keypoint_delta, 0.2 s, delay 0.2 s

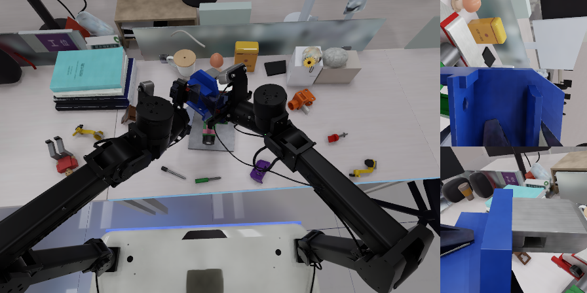R -30 478 335, -80 22 55, 59 38 71, 12. L -55 461 324, 38 36 85, 25 -93 28, 57. Camera 793, 1 92 39, 100 -1 0

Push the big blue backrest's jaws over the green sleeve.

R501500500506503509492494492 L501499501502494502496511495
